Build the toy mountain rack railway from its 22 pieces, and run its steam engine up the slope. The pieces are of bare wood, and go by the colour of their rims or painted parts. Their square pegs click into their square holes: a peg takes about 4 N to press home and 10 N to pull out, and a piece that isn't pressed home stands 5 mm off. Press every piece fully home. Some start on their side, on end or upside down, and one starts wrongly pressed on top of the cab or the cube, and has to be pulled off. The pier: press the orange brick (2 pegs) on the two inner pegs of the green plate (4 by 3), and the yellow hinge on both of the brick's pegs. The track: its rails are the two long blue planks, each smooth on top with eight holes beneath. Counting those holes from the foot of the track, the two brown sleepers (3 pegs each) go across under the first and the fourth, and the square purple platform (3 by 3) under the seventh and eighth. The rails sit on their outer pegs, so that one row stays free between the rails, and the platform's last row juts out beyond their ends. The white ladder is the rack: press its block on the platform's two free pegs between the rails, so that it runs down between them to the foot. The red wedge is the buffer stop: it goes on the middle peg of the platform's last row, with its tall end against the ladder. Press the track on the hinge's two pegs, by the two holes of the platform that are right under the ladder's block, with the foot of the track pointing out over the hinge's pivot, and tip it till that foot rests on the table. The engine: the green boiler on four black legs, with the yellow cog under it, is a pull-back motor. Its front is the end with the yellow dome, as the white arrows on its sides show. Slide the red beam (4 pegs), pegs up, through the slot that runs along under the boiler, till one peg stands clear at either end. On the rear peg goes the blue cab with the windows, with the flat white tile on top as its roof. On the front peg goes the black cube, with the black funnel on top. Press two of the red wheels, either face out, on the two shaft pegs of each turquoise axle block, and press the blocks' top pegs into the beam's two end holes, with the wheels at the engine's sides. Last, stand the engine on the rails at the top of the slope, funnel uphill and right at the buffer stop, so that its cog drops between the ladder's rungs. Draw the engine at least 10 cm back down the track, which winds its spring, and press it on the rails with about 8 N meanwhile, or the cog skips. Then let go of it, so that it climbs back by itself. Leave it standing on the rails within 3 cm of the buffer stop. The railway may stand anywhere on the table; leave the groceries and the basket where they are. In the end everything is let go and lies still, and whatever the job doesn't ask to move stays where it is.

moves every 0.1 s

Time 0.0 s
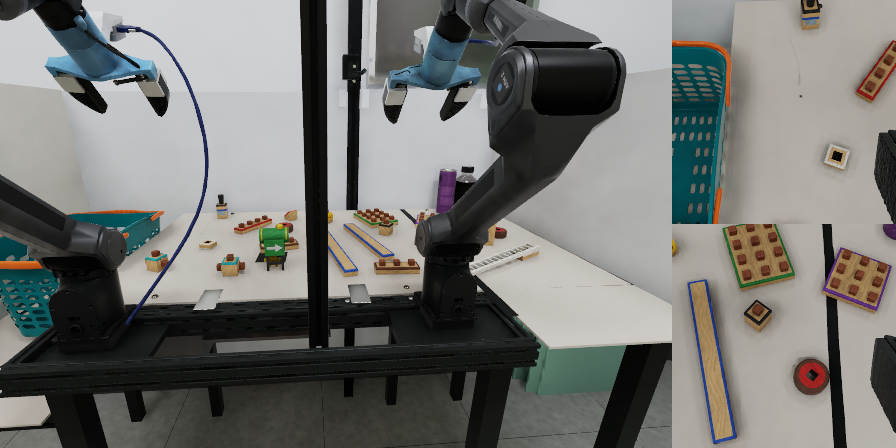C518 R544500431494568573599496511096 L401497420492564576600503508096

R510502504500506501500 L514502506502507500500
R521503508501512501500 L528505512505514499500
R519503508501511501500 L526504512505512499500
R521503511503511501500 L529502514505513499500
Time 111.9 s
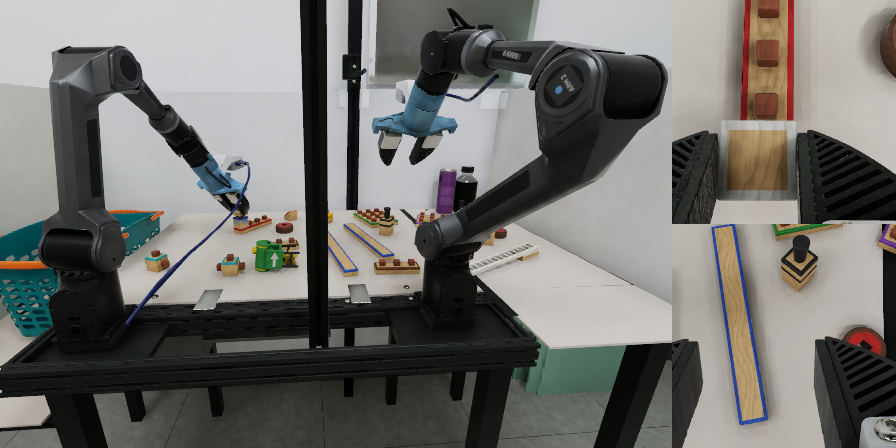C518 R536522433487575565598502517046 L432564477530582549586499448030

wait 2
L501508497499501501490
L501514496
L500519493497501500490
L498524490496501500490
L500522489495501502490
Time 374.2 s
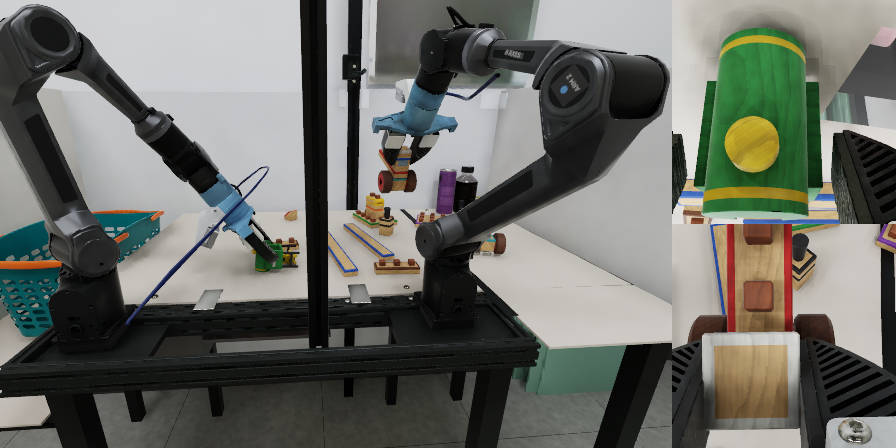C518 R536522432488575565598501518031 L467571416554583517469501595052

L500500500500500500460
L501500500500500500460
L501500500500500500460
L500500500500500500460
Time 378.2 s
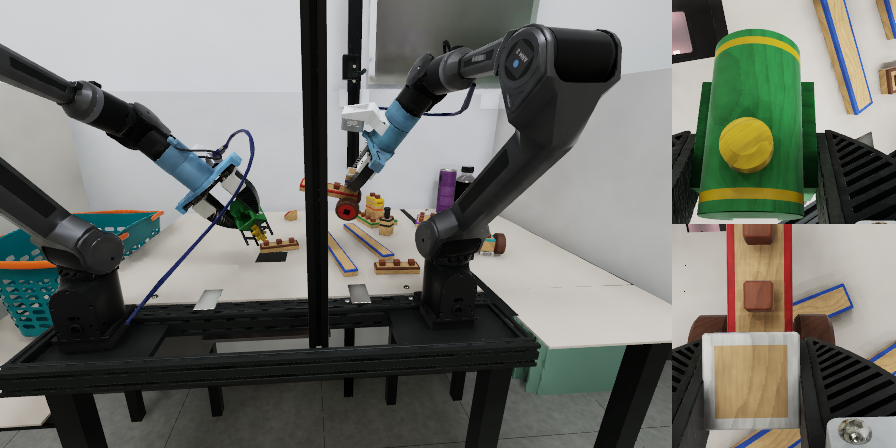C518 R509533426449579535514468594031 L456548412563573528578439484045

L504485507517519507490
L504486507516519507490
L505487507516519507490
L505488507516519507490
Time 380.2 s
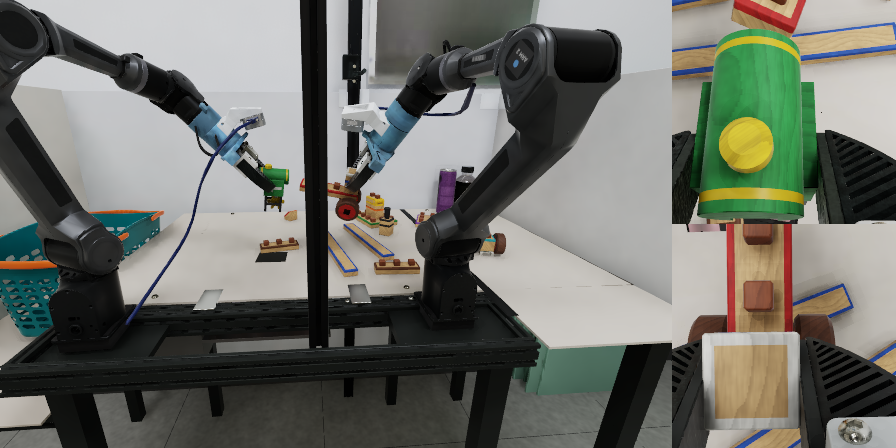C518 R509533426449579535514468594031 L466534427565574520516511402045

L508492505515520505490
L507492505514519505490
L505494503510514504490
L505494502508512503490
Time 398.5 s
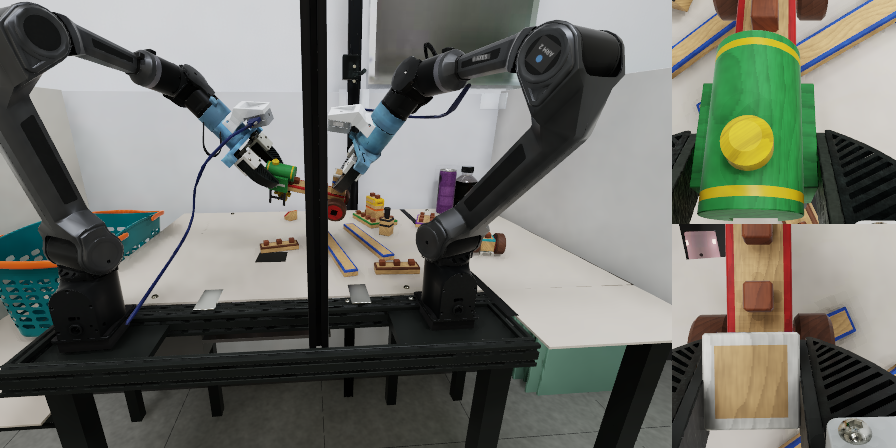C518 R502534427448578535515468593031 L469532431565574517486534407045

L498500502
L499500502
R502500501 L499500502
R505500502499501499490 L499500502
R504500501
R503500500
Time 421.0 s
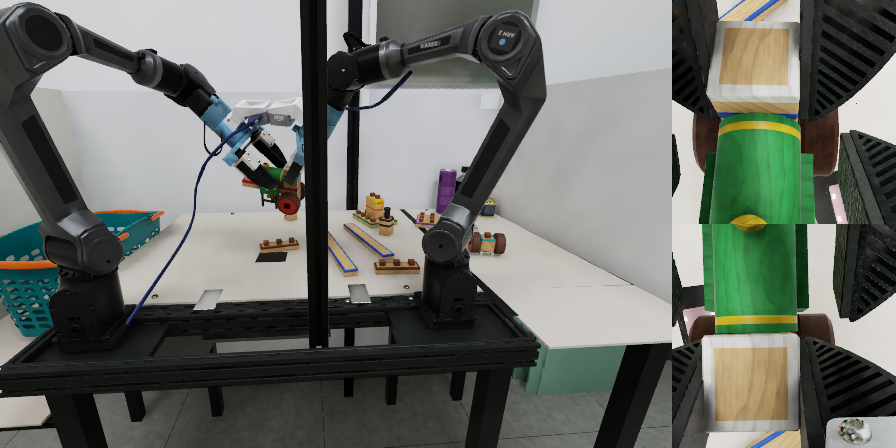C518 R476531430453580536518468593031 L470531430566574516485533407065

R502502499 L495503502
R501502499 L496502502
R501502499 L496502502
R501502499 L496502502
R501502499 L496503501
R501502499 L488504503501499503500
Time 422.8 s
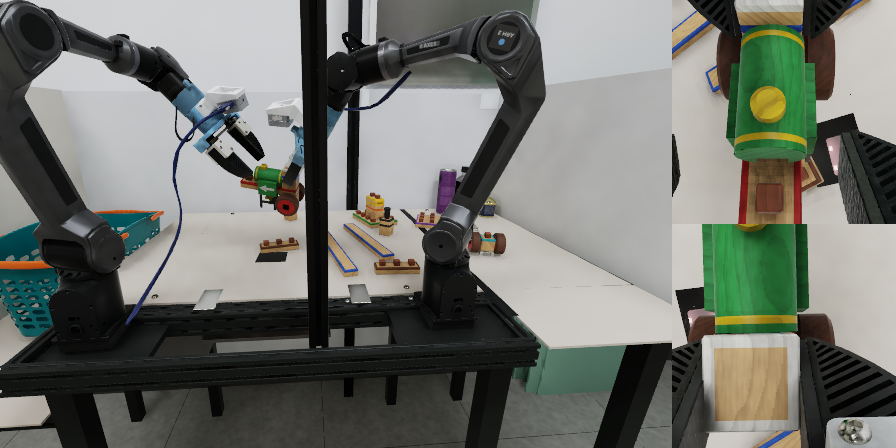C518 R475531429453581536517469593031 L457525430564575517485534407065

L496503501
L497503500
L498503500
L499502500
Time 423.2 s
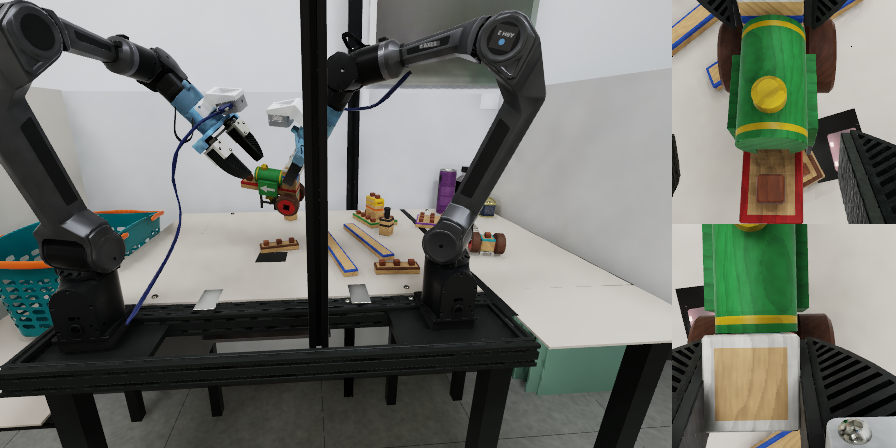C518 R475532429453581536517469593031 L456526431563575518485535407065

hold
hold
hold
R511495508501503501490 L500501500499500500530
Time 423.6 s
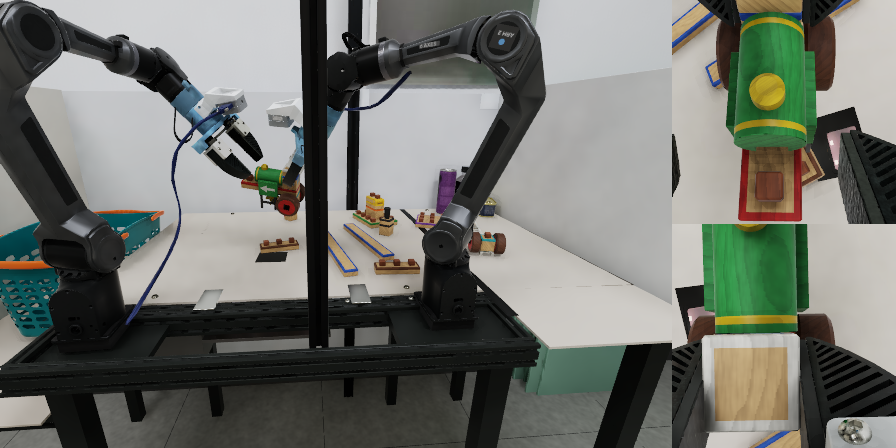C518 R476531430453581536518469593031 L456526431563576518484535407071

R522488517502506503490 L500500500499500500530
R528485521502508503490 L500500500500500500518
R532488520501509502490
R533492519500509501490
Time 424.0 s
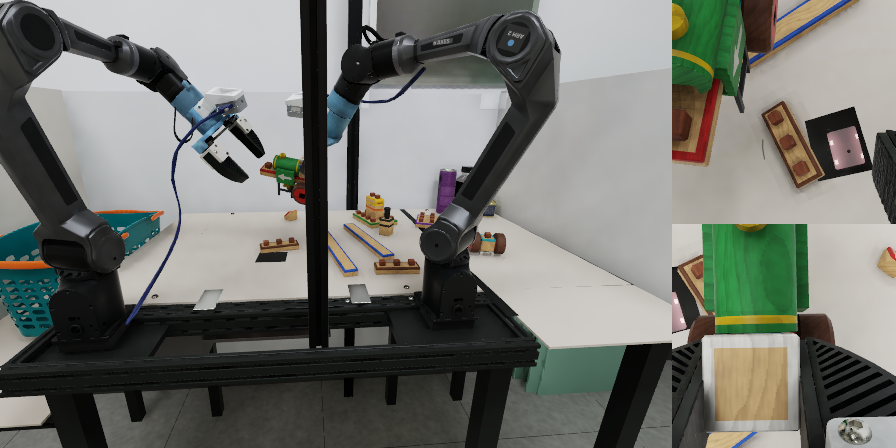C518 R484527436454578542526466590031 L456526431563576518484535407094

R534493519500509501490
R535494517500509501490 L507502501502497502500
R537495516500510501490 L513504502504494503500
R537496514500510501490 L518505502506491504500
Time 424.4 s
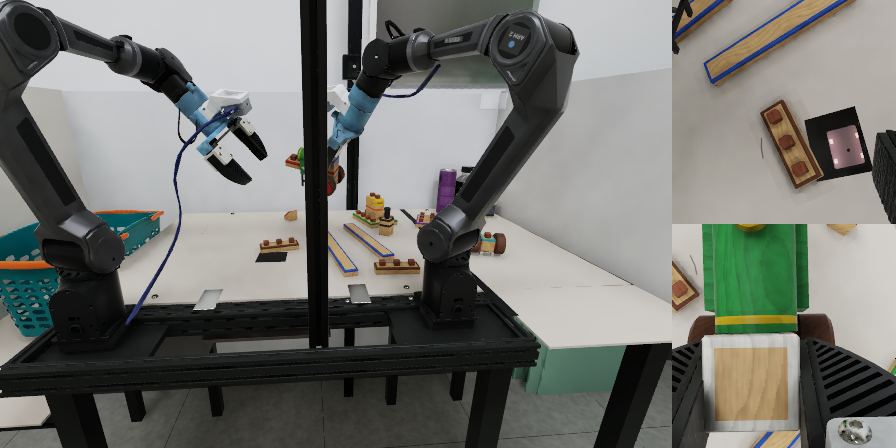C518 R499523444460577550539465585031 L458527431560577520486535407094

R538498512500511501490 L525506504508489502500
R538498511500512501490 L531507506510488500500
R538498510501512501490 L534508508511488498500
R539498508501512501490 L537509509510489496500
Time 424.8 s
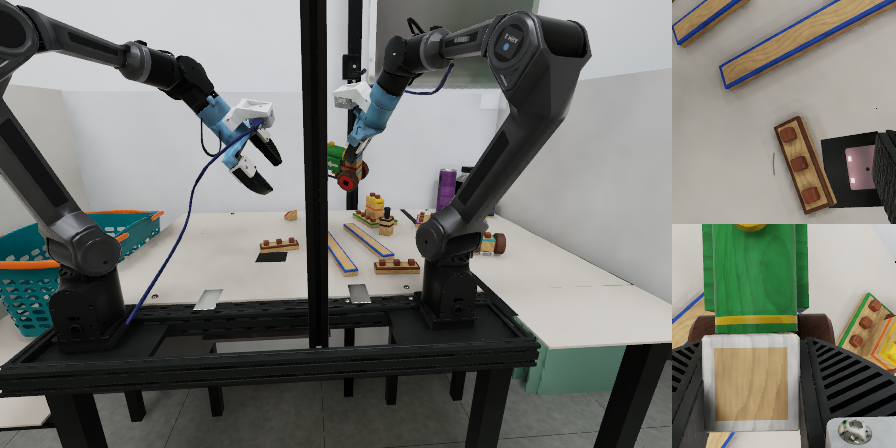C518 R513522449467576556551464578031 L468532431555576533495543410094

R539498506501512501490 L540509509509491494500
R539499505501512501490 L542510509508493493500
R539499503501513501490 L543511508507495492500
R540500501501513501490 L543511507506496490500
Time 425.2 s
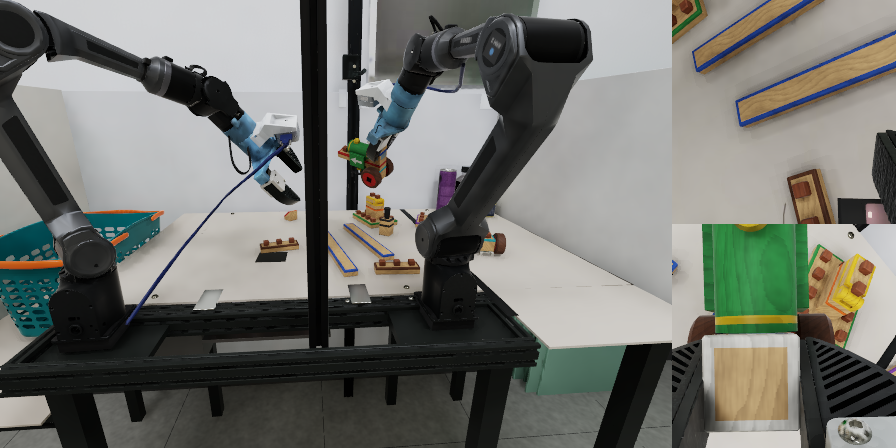C518 R527520451477574563563462568031 L481537433556571542504549413094

R539500500500513501490 L543509506506497490500
R539501497500513501490 L544509506505497488500
R538502495501514501490 L545508505504498487500
R537502494501514501490 L545508504503499487500
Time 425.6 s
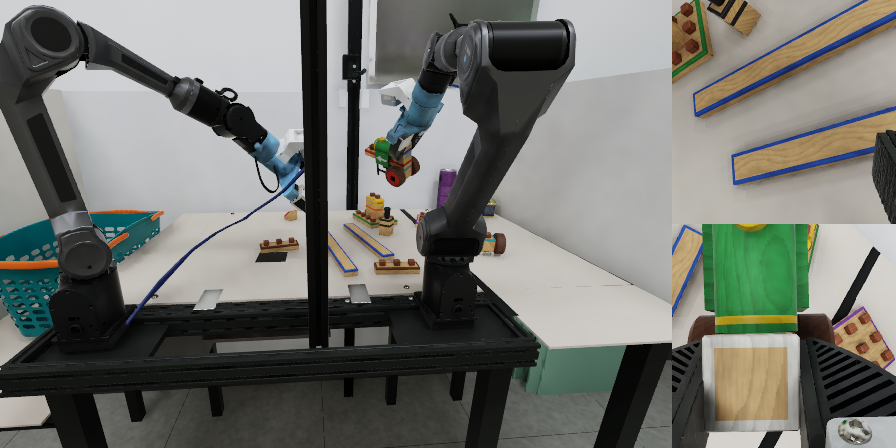C518 R542520450488573567573461556031 L494543435562563547512551415094

R536503492501514501490 L545507503501500486500
R536503491500514501490 L546507502501501485500
R534504490500513501490 L546504503501502484500
R535505487500514501490 L548501502499504481500
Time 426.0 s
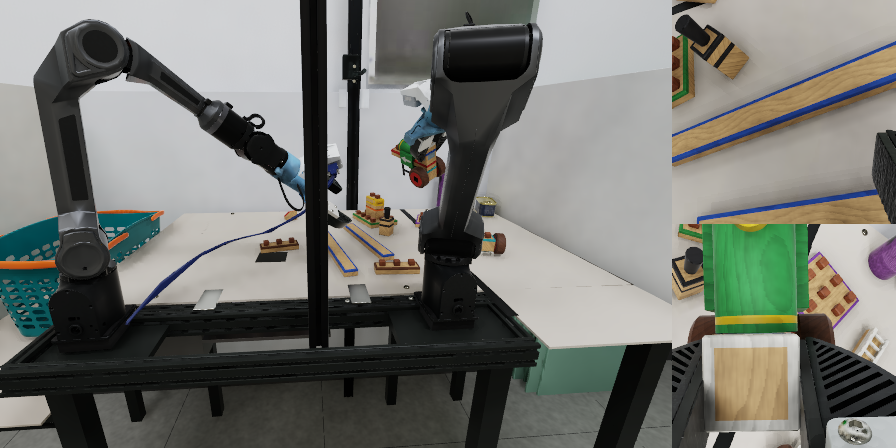C518 R554520447499573569581460543031 L505549436567557547518549415094

R535507485500515501490 L550500500497505480500
R530507486500513501490 L546498498497505481500
R529508484500513501490 L542497498496505481500
R530510482499514502490 L540497498495505481500
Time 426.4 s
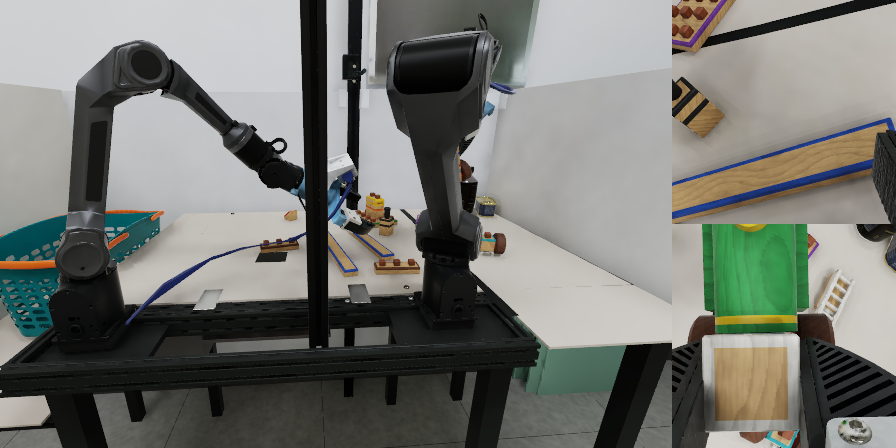C518 R567521440513572568587459526031 L520554437578546542524540411094

R526510483499513502490 L535496498495505482500
R524513481499514503490 L532495498495506483500
R525515479499515503490 L531495499494507482500
R521515481499513503490 L527493499494506484500
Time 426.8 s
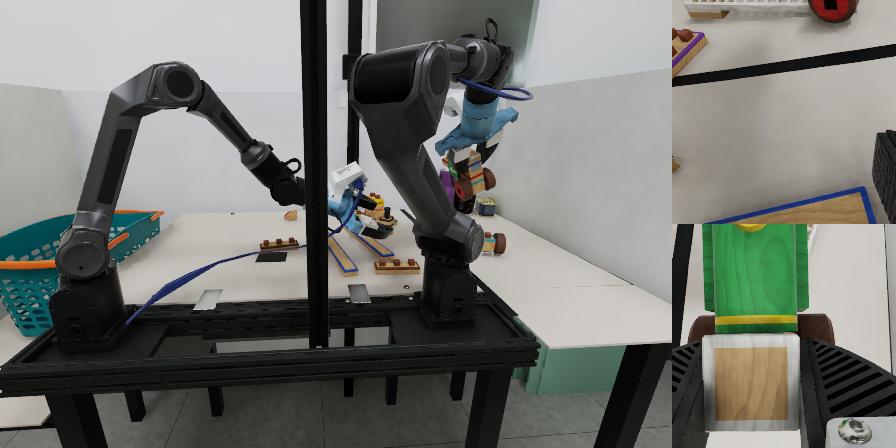C518 R576524434523573564591460513031 L529556436586538535524530408094

R520519481498512505490 L525493498493507484500
R519523479498513507490 L524493498493507483500
R516522481498512507490 L522492497493507484500
R513527482498511509490 L520492497493508484500
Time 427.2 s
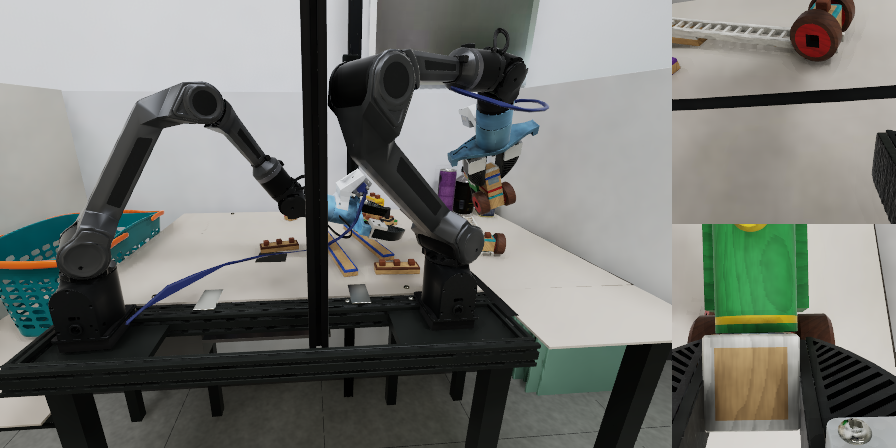C518 R584531425531576557593464498031 L536559436593527526522517404094

R512532482497511512490 L519491497492508484500
R500500500500500500490 L500500500500500500500
R500500500500500500490 L500500500500500500500
R497498505 L499498501
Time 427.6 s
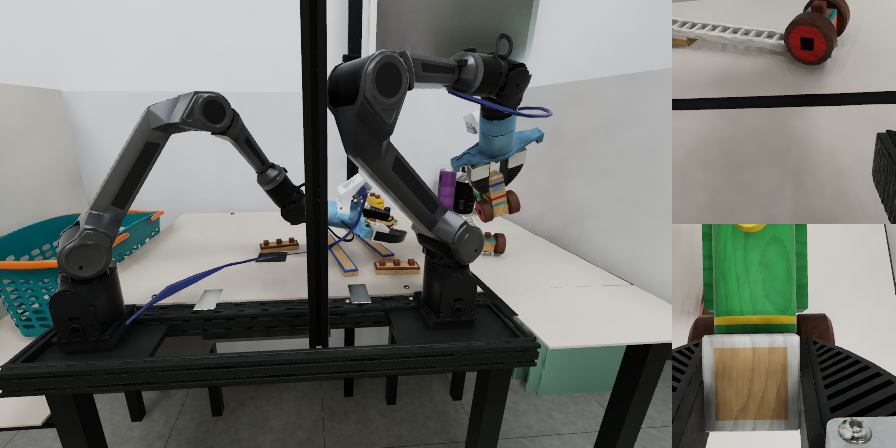C518 R585534423531578554594465497031 L538561437594525524521513403094

R501499503 L503493499500501497500
R501499502 L503492499500501497500
R501499502 L503491499501501497500
R501499503 L503491498501501497500
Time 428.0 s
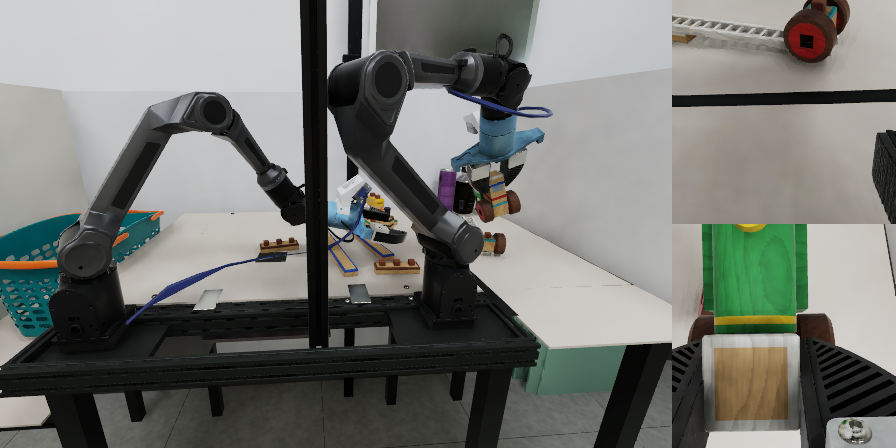C518 R585534423531578554594465496031 L538562437594525524521512403094

R500499503 L504491498501501497500
R500499503 L503491499501501497500
R500499502 L502493499
R500499502 L501496499
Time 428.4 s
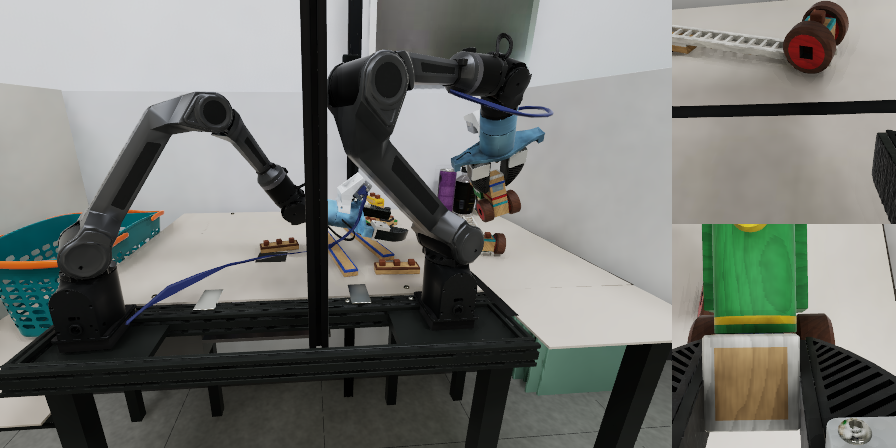C518 R585534423531578554594466496031 L538560437594523523521512403094

R500499502 L501498499
L500499500
hold
hold
R503514497499503507490
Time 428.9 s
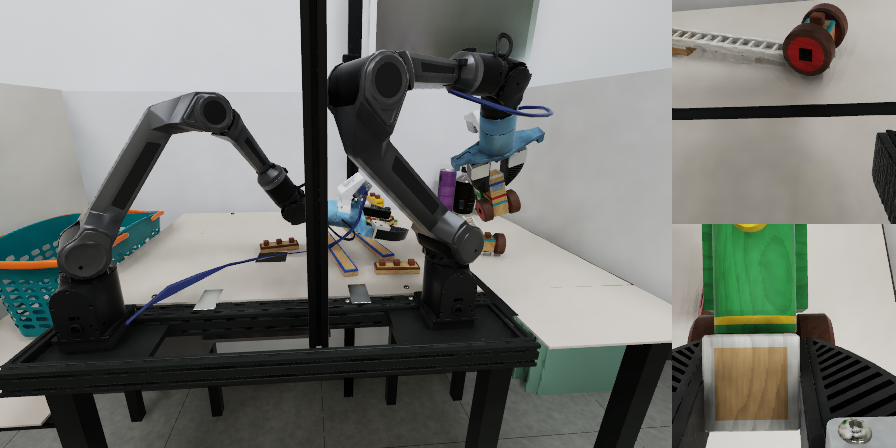C518 R585534423531578554594466495031 L538560437595523523521512403094

R506528494497506513490
R505527494497505512490
R502534491496505515490
R502537489495505516490
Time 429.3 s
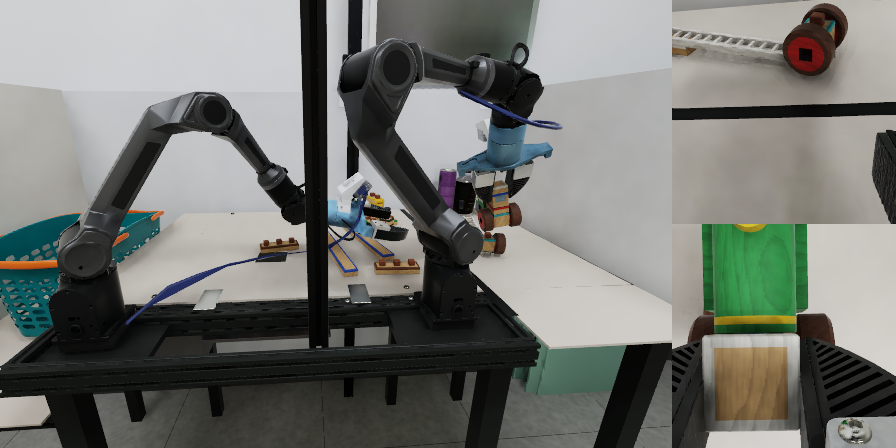C518 R588541422524583551597479488031 L538560437595523523521512403094

R500531490496503513490
R498529490496503513490
R497528491497502514490
R496526492498503514490
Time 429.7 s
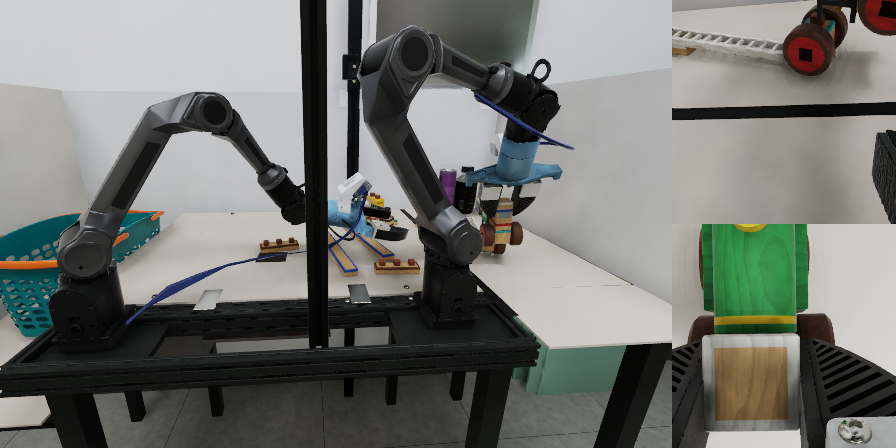C518 R590548420517587547598490484031 L538560437595523523521512403094

R494522493498501512490
R492520494498500509490
R491518494499499507490
R490520492498499507490
